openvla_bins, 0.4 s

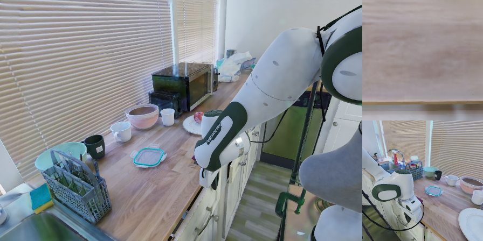R 139 272 813, 9 88 46, 50 -44 74, 0. Camera 813, -5 -89 -46

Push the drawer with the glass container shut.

124 127 130 129 126 129 0
